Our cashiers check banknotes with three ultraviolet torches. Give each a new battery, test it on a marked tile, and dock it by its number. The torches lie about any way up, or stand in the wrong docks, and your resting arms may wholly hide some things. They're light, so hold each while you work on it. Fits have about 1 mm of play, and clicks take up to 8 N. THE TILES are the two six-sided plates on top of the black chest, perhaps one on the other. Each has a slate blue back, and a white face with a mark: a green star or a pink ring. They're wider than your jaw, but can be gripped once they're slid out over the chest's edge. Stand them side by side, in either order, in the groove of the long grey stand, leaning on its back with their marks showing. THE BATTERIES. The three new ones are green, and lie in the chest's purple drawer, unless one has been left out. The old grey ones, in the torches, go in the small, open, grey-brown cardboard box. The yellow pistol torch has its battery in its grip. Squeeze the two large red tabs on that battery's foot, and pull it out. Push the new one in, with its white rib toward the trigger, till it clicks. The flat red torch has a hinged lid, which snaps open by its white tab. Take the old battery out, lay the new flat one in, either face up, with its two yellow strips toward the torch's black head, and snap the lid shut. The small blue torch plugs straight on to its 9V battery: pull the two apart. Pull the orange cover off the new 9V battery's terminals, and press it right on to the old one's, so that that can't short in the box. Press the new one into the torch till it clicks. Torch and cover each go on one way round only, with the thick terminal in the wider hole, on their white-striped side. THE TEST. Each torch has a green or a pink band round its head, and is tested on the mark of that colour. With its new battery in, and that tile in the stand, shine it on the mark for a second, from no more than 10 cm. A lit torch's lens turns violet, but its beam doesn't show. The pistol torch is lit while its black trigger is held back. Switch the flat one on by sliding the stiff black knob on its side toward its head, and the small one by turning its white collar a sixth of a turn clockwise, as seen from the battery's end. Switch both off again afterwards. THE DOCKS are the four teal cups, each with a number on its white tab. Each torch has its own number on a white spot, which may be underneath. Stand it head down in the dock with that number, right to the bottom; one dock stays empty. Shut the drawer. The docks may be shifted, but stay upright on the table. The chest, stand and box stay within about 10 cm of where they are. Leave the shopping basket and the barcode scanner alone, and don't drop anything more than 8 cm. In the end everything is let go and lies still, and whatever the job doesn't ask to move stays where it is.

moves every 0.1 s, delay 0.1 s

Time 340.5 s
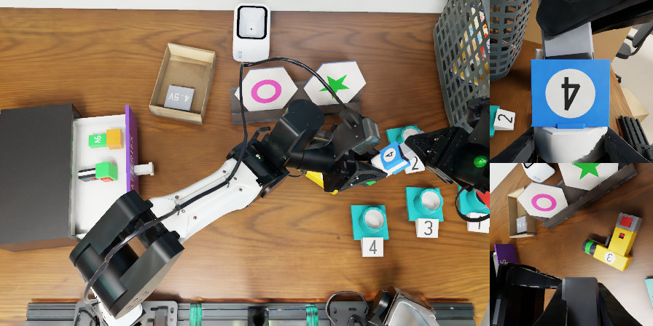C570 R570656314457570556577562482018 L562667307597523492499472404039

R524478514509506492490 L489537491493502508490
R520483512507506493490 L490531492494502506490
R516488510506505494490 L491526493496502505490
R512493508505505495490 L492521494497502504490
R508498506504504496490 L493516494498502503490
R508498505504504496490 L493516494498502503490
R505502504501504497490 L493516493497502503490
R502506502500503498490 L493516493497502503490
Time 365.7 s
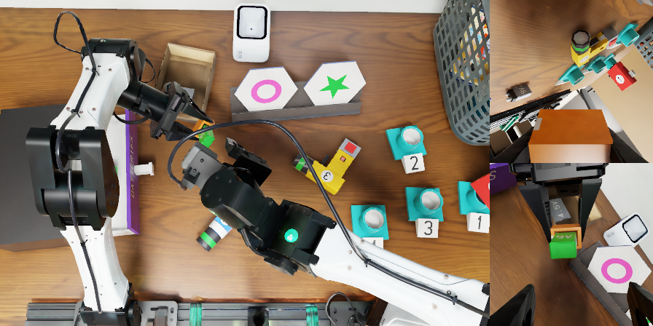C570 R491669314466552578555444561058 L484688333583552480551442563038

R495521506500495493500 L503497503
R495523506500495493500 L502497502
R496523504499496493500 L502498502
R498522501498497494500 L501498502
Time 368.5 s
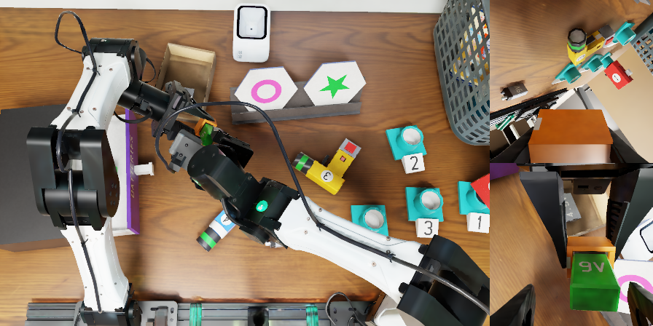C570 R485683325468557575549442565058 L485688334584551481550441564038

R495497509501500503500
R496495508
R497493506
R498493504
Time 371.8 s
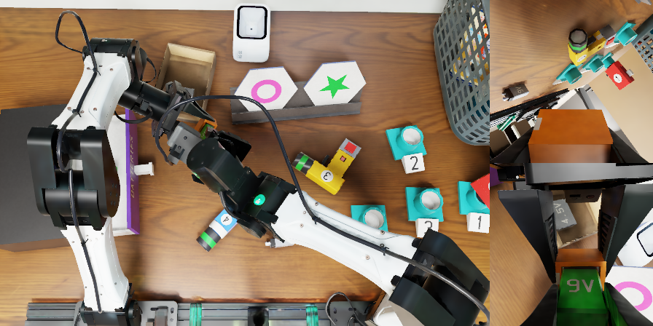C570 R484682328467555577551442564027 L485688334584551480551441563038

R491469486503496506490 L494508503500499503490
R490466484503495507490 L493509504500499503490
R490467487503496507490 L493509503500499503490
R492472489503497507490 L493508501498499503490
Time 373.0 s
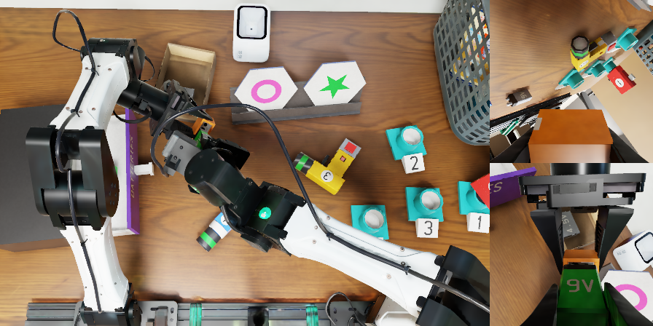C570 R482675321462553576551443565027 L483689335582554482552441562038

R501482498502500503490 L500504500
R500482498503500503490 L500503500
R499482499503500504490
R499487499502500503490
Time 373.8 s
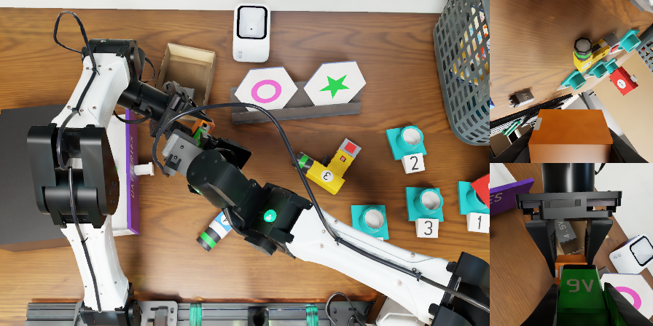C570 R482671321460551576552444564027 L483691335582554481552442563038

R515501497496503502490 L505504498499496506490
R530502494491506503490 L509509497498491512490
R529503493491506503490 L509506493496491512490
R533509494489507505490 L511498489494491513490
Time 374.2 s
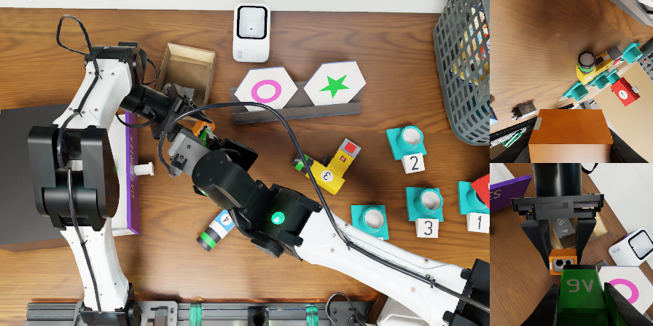C570 R486668319462552576555447564027 L483695336580558485553445565038

R538519492485507503490 L511497491497490514490
R542523490484507503490 L510501491497489515490
R541518490484508505490 L510502490496488516490
R541517488483508506490 L509503491496487516490
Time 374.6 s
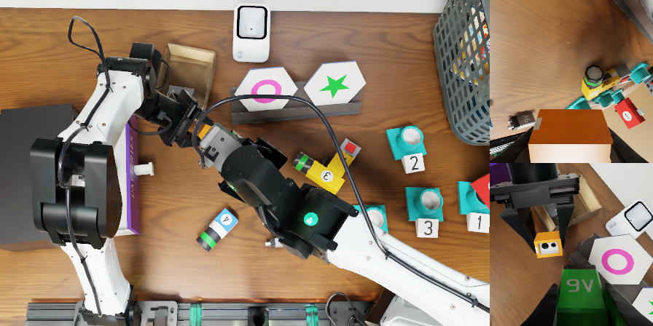C570 R499667317466558574563456564027 L487698334572568489554453570038

R539519488483507506490 L509503492496488516490
R539520488483507506490 L508504492496487516490
R539521486482507506490 L508505493498487516490
R537521486482506505490 L507504493499487516490
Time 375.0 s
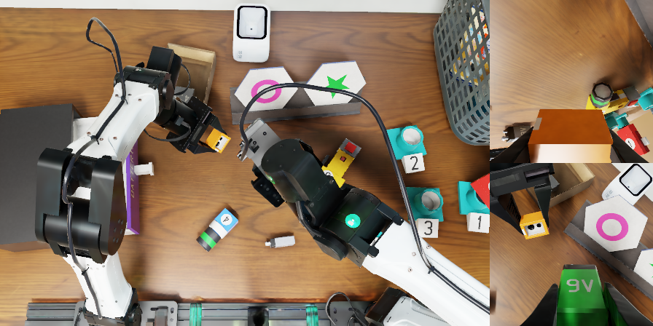C570 R513667315470566569573469561027 L490701332562578493554464576038

R536520486482506506490 L507503494499487516490
R537520486481506506490 L506503495499486517490
R535520485482505506490 L506503496500487516490
R534519485482505507490 L506503496501487516490
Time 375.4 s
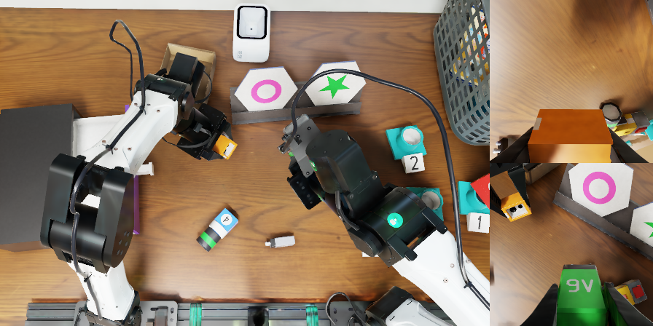C570 R528668313474573563581481556027 L493705329549587495551476582038

R534518484482505507490 L506503497501486516490
R531518484482504507490 L505503497502486516490
R515514488487500506490 L506505497502485518490
R501510492492496505490 L507507497502484520490
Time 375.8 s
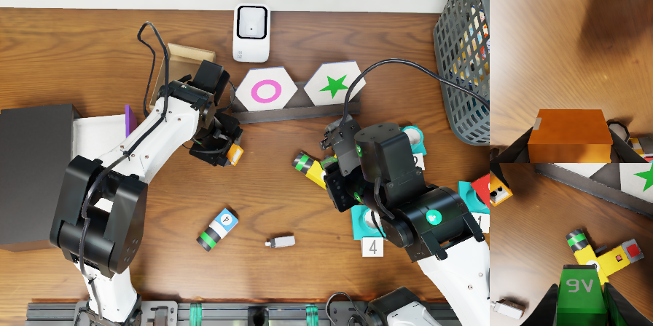C570 R541671309476581554588494548027 L497708327536593496547485587038

R495508494495495503490 L509510498501483522490
R496508495496496502490 L510512500501481523490
R498508496496497501490 L510514502502481523490
R498508496496497501490 L509514502503481523490
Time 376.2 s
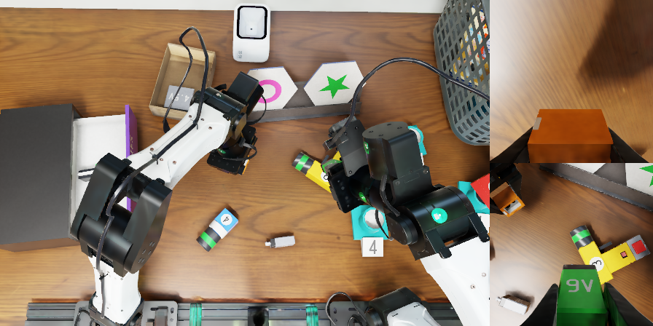C570 R541671309473581552587498549027 L501713324516599496538497592038

R499508496496498500490 L505507506505485517490
R499508497497498500490 L502508508506488511490
R500507499 L500507508506492506490
R500507499 L501509507505494505490
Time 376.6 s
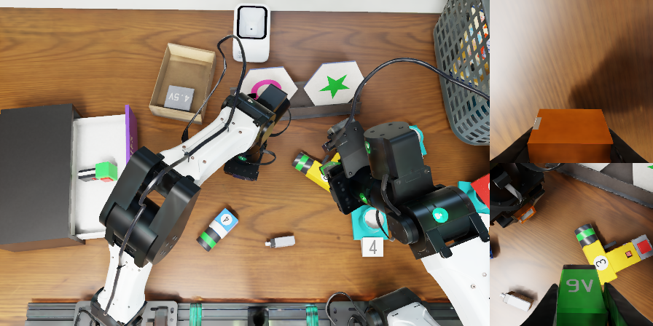C570 R541671308471582550586499551027 L503717322500600496528504596038

R501506499 L502509506504496504490
R501505500 L502509505504497503490
R500503500 L503505504504498502490
R500502500 L502504503504498502490
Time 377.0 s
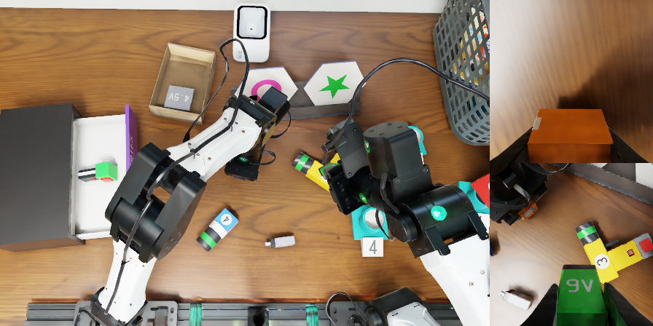C570 R541672308471582549586500552027 L502721323497600497524504597038

L501507501503498502490
L501510501503499503490
L499511499502499503490
L498509497501499503490
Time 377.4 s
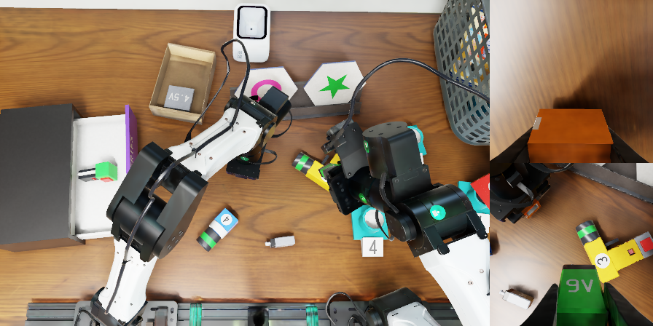C570 R541673308471583548586500552027 L503722325498600499524502597038

L498505497501499503490
L499504498502499503490
L499503498502499503490
L499504498502499503490
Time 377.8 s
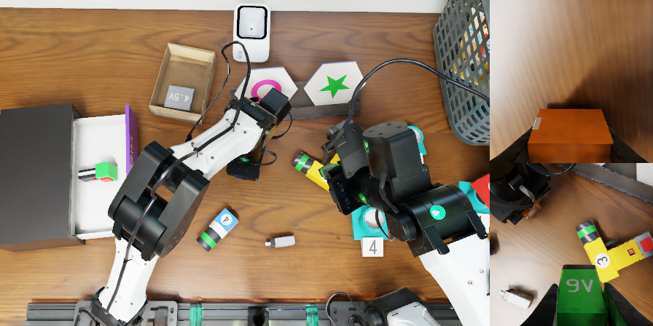C570 R541673308471583548586500552027 L503723324497600499524502597038

L499503498
hold
hold
hold
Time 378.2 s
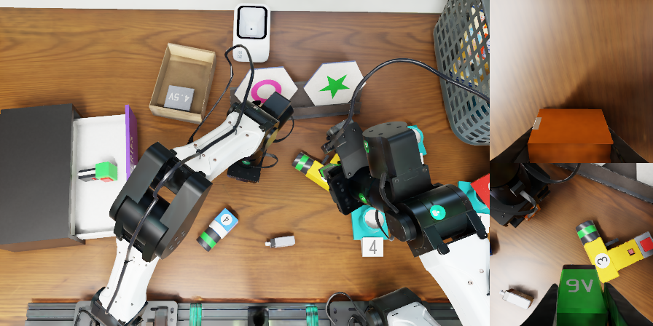C570 R541673308471583548586500552027 L503724324495600500523501597038

hold
hold
L499500500500500500520
L499500500500500500520
L500500500500500500517
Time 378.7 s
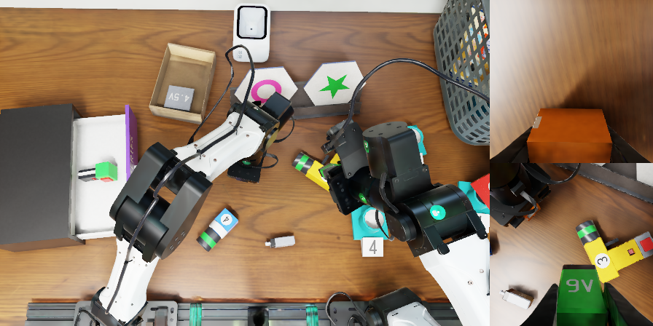C570 R541673308471583548586500552027 L503724324495600500523501597048

L501498501
L501498501
L501498501
L501498501
L501498501
L502483501
L503467500
L504458499501507498500
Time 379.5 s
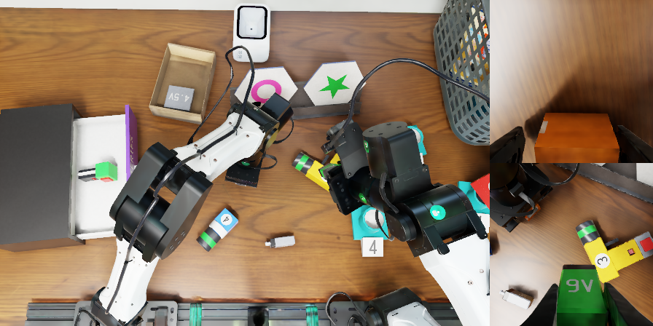C570 R541673308471583548586500552027 L502723322493600498523504597057

L505454499504514496500
L503461495505522495500
L502470492505527496500
L497481487503529498500
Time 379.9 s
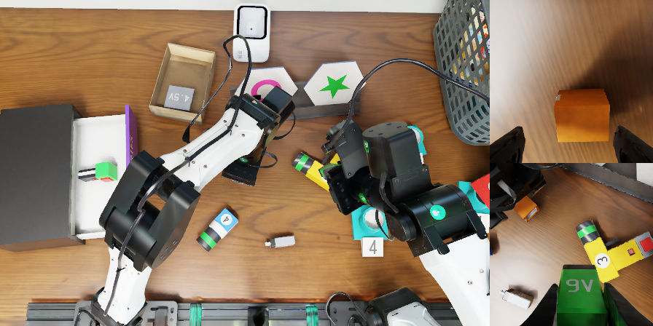C570 R541673308471583548586500552027 L501713321494600500534502594057

L494489483501530500500
L493490485502531499500
L494489486503532499500
L494487486503532499516
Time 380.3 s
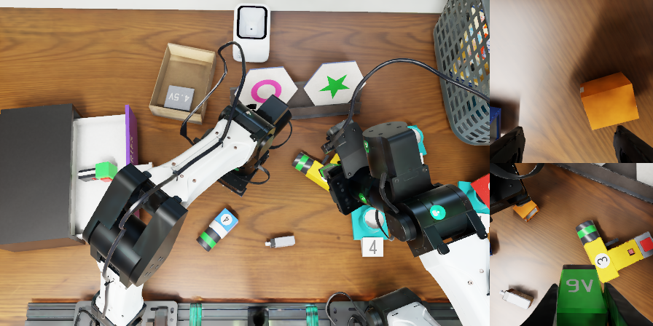C570 R541673308471583548586500552027 L500712316494600500555503583057

L494488485503532499516
L494489485503531499507
L494489485503531500500
L494489486503531500500
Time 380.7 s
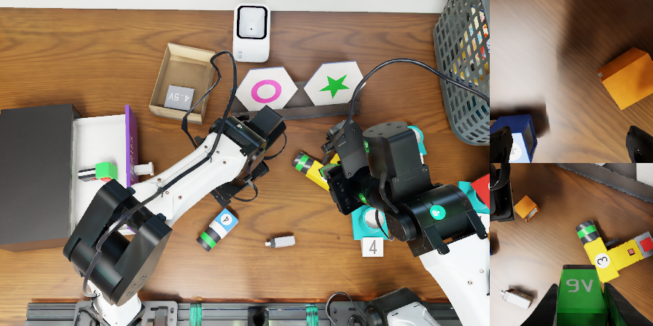C570 R541673308471583548586500552027 L497710310496600503579502561072

L494490486503532499500
L493490486503532499500
L493490485503532499500
L495490485502532499500
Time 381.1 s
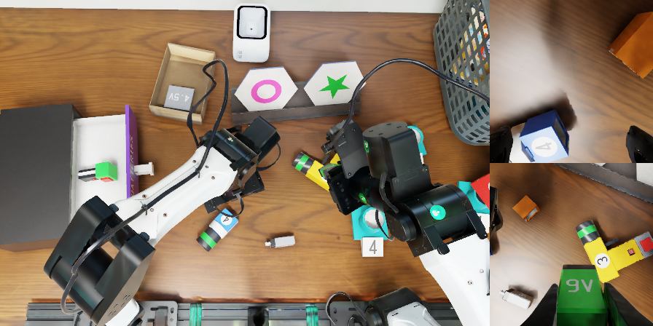C570 R541673308471583548586500552027 L494708305497600504593501536072

L495491485502532499500
L495492484502532499500
L495492483502532499500
L496492484502531499500
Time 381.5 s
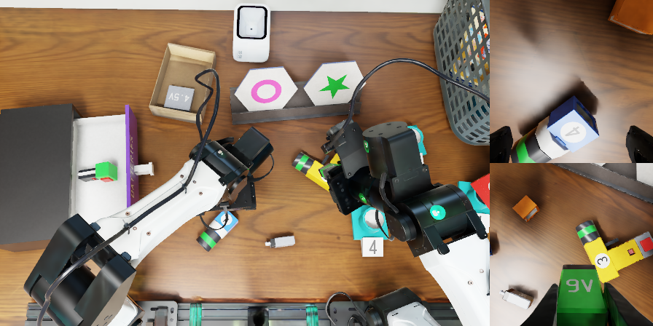C570 R541673308471583548586500552027 L492707300498600506600501508072

L497492484502531498500
L496492484501531498500
L496492483501532498500
L497493482501532498500
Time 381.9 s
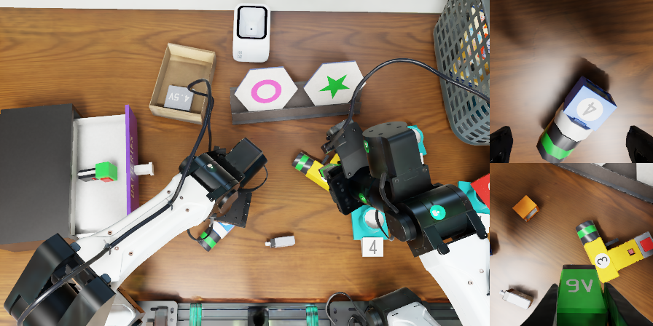C570 R541673308471583548586500552027 L489705296500600507598502480072

L496494481500532498500
L496494481500532498500
L495494480500532499500
L498495484499524498500
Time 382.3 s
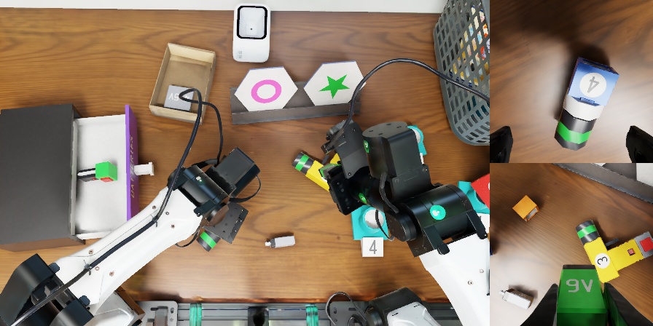C570 R541673308471583548586500552027 L488704292502600509588503452072

L500501488499517498500
L501506491499512498500
L500508491498510499500
L503506494499509497500
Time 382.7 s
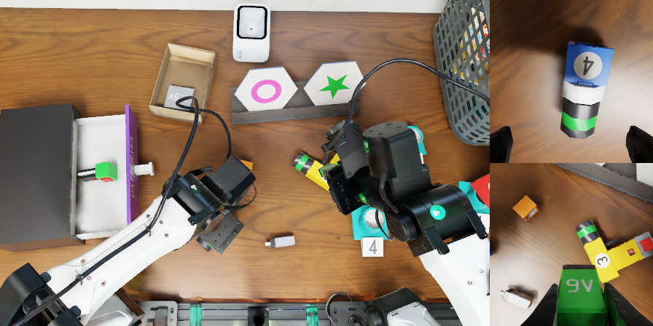C570 R541673308471583548586500552027 L486705289502600508579503439072

L504506494500508497500
L503508494499507497500
L502507494499507498500
L503503495499506498500
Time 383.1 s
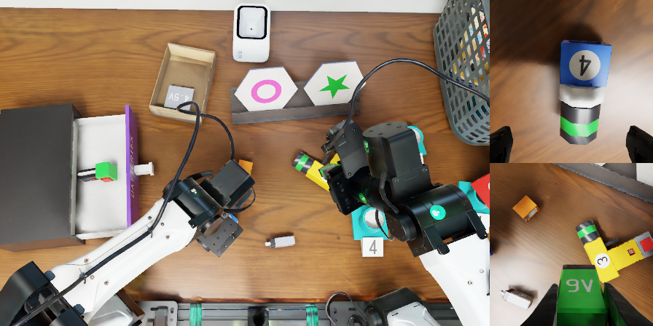C570 R541673308471583548586500552027 L486707288503600508576503435072

L503501495499504498500
L504500496499503497500
L503500496499503497500
L503500496499503497500
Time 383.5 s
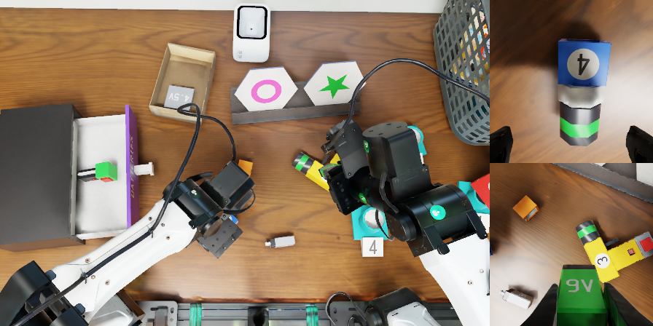C570 R541673308471583548586500552027 L486708288503600508574503433072

L503500496499503497500
L503499497499502498500
L503498498
L502498499
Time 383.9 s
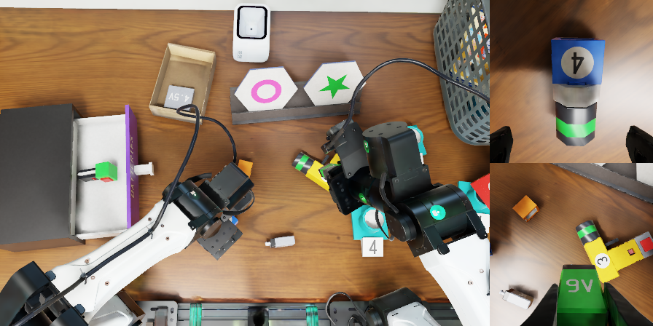C570 R541673308471583548586500552027 L486709287504600507573502432072

hold
hold
hold
hold
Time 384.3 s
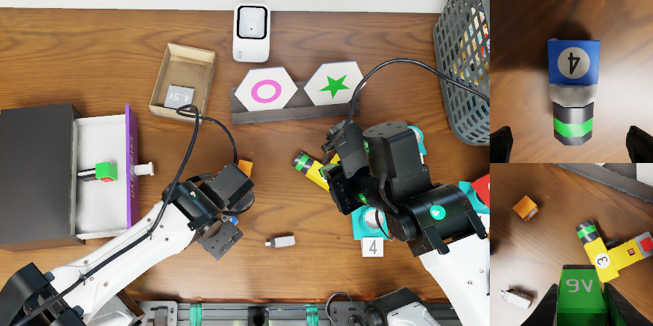C570 R541673308471583548586500552027 L487708287505600507573501431072

L501510501501500499500
L503519501
L501524499
L499521497
L498520497497499502500
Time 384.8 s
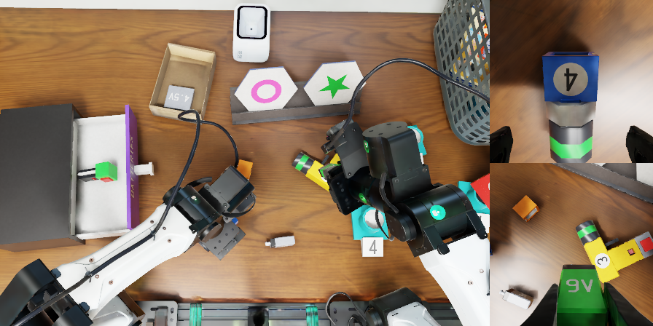C570 R541673308471583548586500552027 L488712288508599509572501431072

L498518498498499502500
L497518498498499502500
L497516497498499502500
L497515498498499502500
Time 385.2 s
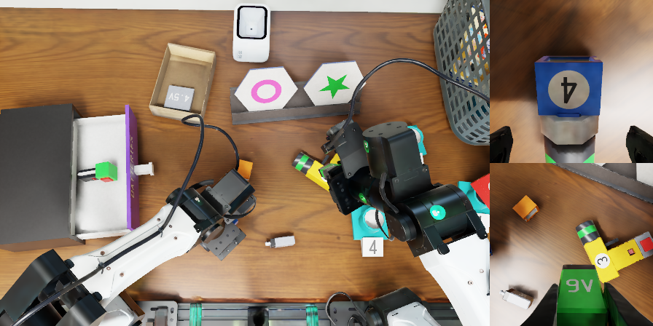C570 R541673308471583548586500552027 L489716288508599509572501431072

L497515498498499502500
L497516498498499502500
L497514497497499502500
L497510497497499502500
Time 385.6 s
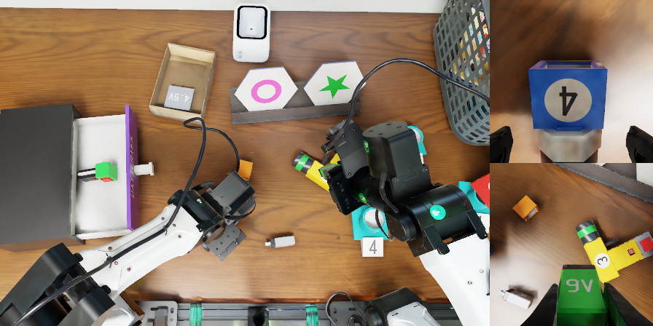C570 R541673308471583548586500552027 L489719288508599509572501431072

L497508498498499502500
L497507498
L497507498
L496507498
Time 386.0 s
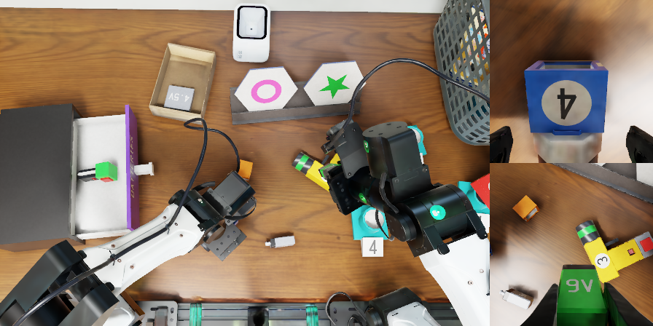C570 R541673308471583548586500552027 L489720288508599509572500431072

L497505498
L498502500
L499501500
hold
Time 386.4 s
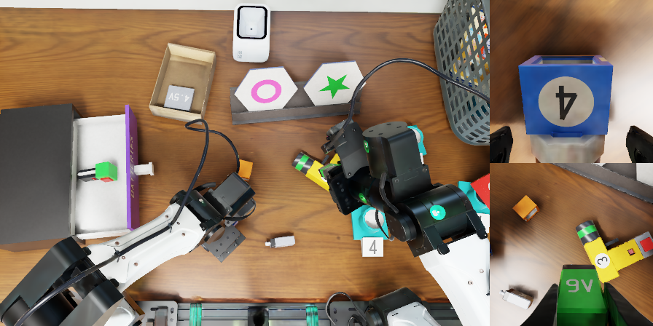C570 R541673308471583548586500552027 L488721287507600507572500431072

hold
L499500501500499500460
L500500501500499500460
L500500500500500500460
L500500500500500500461
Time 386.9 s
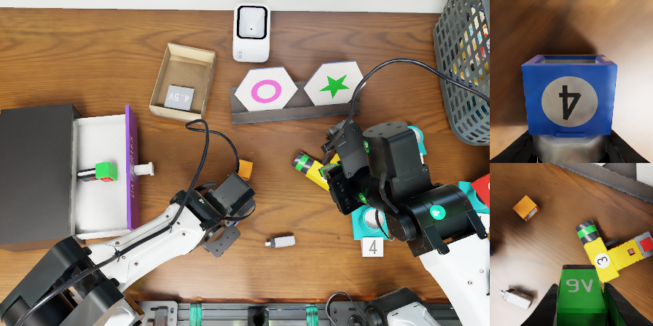C570 R541673308471583548586500552027 L488722287506600507572500431039

L500500500500500500461
L500500500500500500461
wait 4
R495494494500492498490 L501485500500501499490
R489489489500485496490 L502471500501501498490
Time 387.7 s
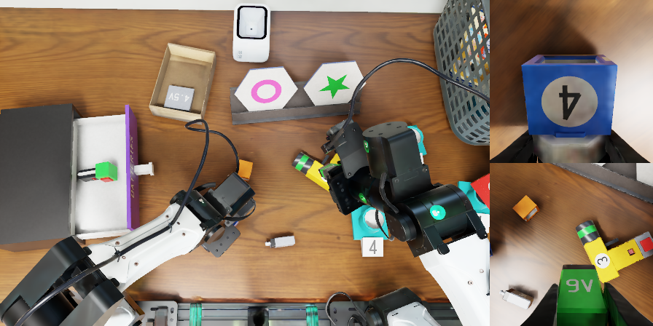C570 R541673307471583548586500552027 L488722287506600507572500431039

R485482485501478494490 L509462504506505491490
R479474486504474495490 L522457513512509481490
R478472486505472496490 L526461512513513478490
R477473485504471496490 L524468508512515478490
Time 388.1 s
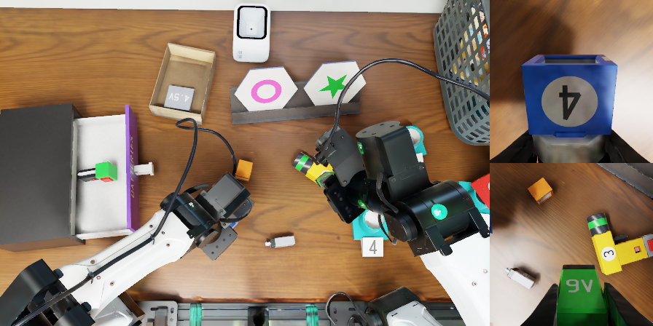C570 R538670302469586540575496566027 L489714287514598511570498428039

R478474484503471496490 L519475503511516479490
R477474483503470496490 L515479499510516480490
R477474483504470496490 L516479498510516480490
R477475483504470496490 L517478498510517479490
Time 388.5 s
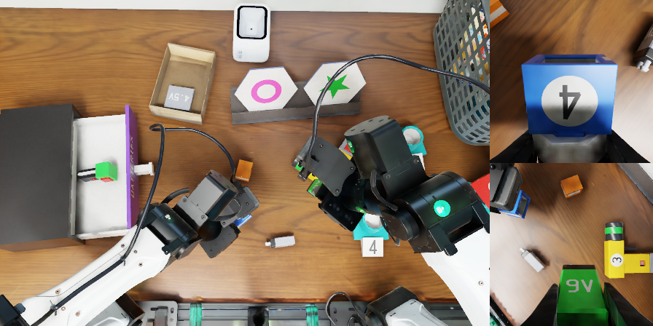C570 R532664297466589531554492584027 L495707289537591520559494420039

R478475483503471496490 L518478498510517479490
R479475483503471496490 L518477497511518479490
R479475483503471497490 L518476496511518479490
R479476482503471497490 L518476495511518479490
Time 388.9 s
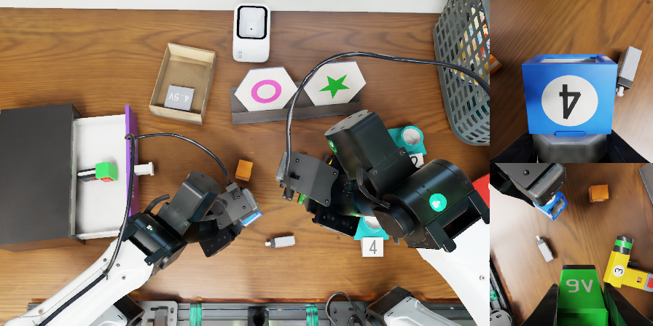C570 R527658292465591521528489595027 L500702290558578524547493412039

R480489486503476498490 L518475495511518478490
R481502491502480500490 L518475493511519478490
R487505494501487500490 L517475492511519479490
R493504495500492500490 L517475492511519479490
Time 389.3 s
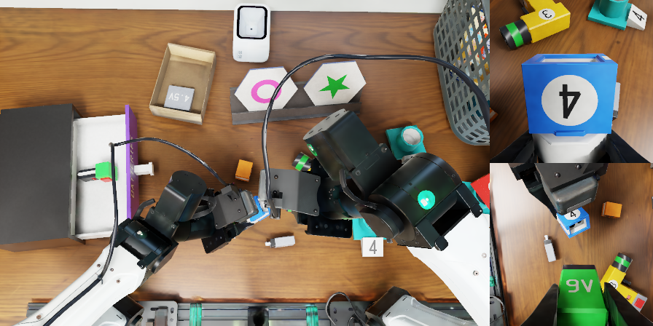C570 R521656289464592516506485599027 L505696291576560524533496406039

R496502495499495501490 L517476492511519479490
R497501496499496501490 L516478491510519480490
R497500495499496501490 L510485489505514486490
R497500496499497501490 L508486489504513488490
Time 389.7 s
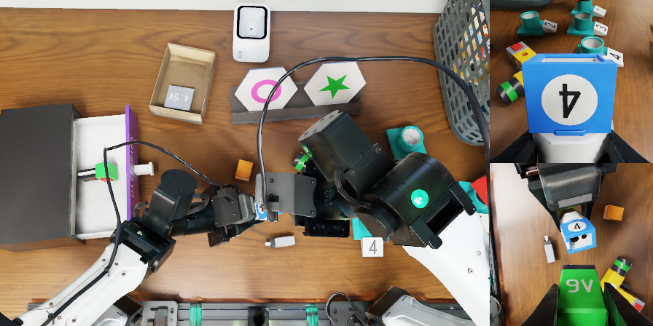C570 R521657288464592515502485599027 L510690292590540518518503402039

R497500496499497501490 L508486492505512487490
R498500497 L508485494505512487490
R498500498 L504492493501509492490
L504492493501508493490
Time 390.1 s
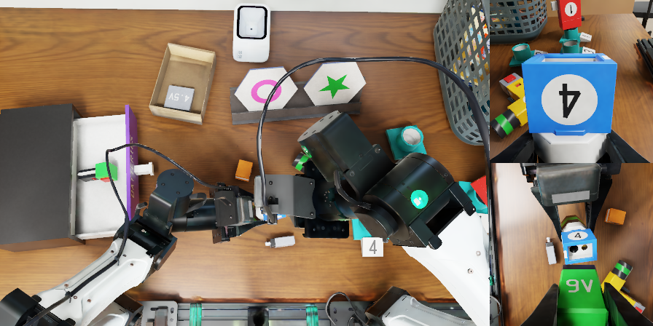C570 R520656288463592514500485599027 L513687291596527511509509401039

L504489495503508492490
L505489496503508491490
L504490495502508491490
L503493495501507493490
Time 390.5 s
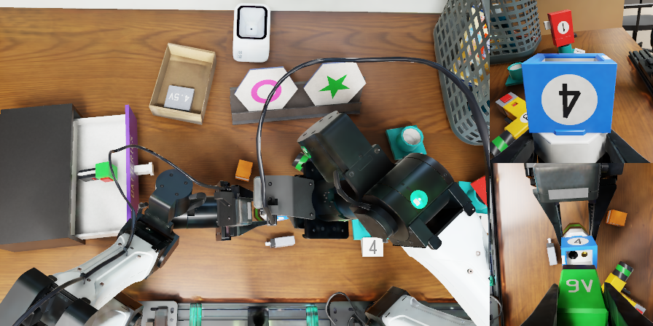C570 R520656287463592513500486599027 L515684291598517507504514401039

L501496495499505496490
L499497496499504498490
L499496498
L499495499
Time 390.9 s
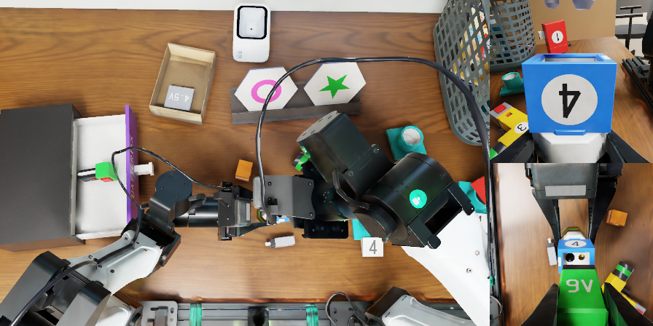C570 R520657287463592513500486599027 L516683290599514503501513401039

L499495499
L499495500
L500495500
L500496501
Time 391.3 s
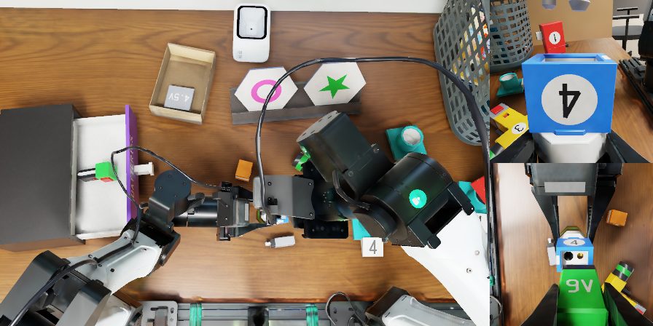C570 R520657287463592513499486599027 L516683289599513501499513401039

L500496501
L501496501
L501496501
L501496501
L501496501
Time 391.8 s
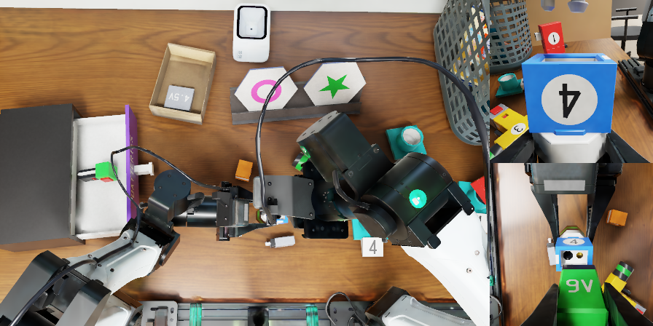C570 R520657287463592513499486599027 L515683289599513501499513401039

L501497501
L501498502
L501499502
L501499502
L501499502
hold
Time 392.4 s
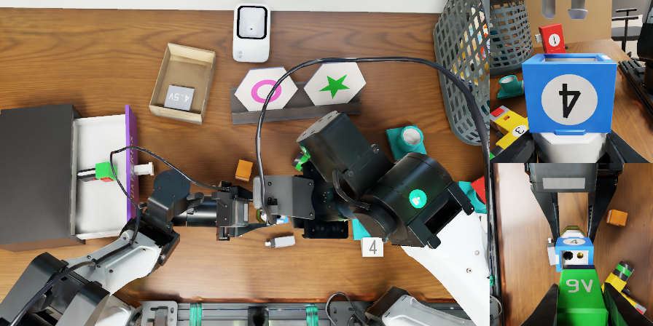C570 R520657287463592513499486599027 L516682289599512501499514401039

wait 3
R500503499501500501490
R500506499501500502490
R500508498501500503490
R501506497502500504490
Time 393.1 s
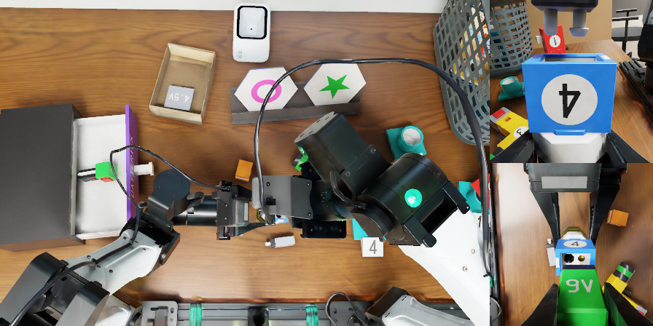C570 R519659288463592513499486599027 L516682290599512501499514401039

R501503496503500505490
R501501496502501504490
R500499497501501503490
R500498498
